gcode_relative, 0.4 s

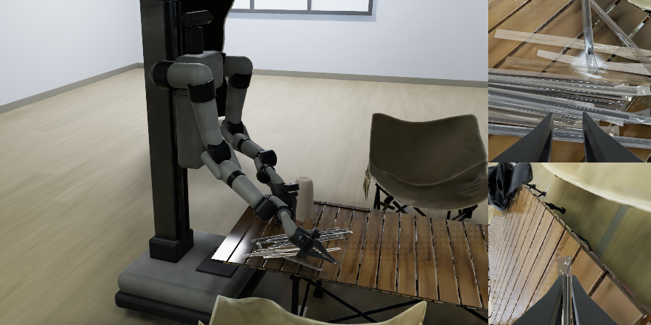R 614 -305 66, 88 -2 -48, -43 -47 -77, 7. L 426 -93 64, 51 -48 -72, -69 -73 0, 26. Base. Camera 865 -1675 875, -34 88 -34, 93 36 0

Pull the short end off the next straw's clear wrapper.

T1 G91 G1 X1.7 Y-4.6 Z0.4 A0.9 B0.2 C-0.7 S0.0
T2 G91 G1 X9.4 Y-13.6 Z-0.6 A-0.4 B0.1 C-0.8 S26.3
